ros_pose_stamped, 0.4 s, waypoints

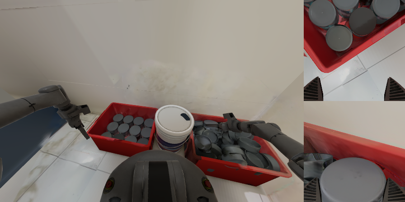R 588 -531 271, 65 17 -74, 20 -98 -5, 118. L 435 513 393, 0 0 -100, -72 -69 0, 118. Base. Camera 41 26 983, 79 0 -62, 0 -100 -1
right_pose: {position: {x: 0.5875, y: -0.5309, z: 0.2710}, orientation: {x: -0.930, y: -0.085, z: -0.354, w: 0.058}}
right_gripper: {position: 0.1178}
left_pose: {position: {x: 0.4349, y: 0.5126, z: 0.3925}, orientation: {x: 0.920, y: -0.392, z: -0.001, w: 0.002}}
left_gripper: {position: 0.1183}
base: {forward: 0.0000, left: 0.0000, turn_left: 0.000}

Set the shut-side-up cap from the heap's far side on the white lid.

right_pose: {position: {x: 0.5868, y: -0.5292, z: 0.2703}, orientation: {x: -0.930, y: -0.085, z: -0.353, w: 0.058}}
right_gripper: {position: 0.1003}
left_pose: {position: {x: 0.4350, y: 0.5128, z: 0.3925}, orientation: {x: 0.920, y: -0.392, z: -0.001, w: 0.002}}
left_gripper: {position: 0.1200}
base: {forward: 0.0000, left: 0.0001, turn_left: 0.000}
